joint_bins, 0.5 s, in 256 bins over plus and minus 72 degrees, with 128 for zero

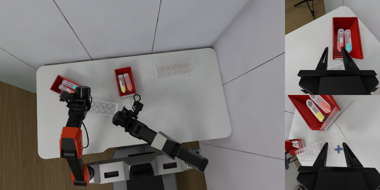R joints 53 136 -109 38 -24 92, 346 41 66, 58 8 -81, -52 -72 -45, 42. L joints -11 125 -92 34 46 -58, 452 359 95, 41 67 -62, 85 -53 -1, 38. Camera 223 -9 1245, 17 -4 -98, -12 -99 2

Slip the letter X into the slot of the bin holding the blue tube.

120 136 105 151 158 144 110 128 128 128 128 128 128 95
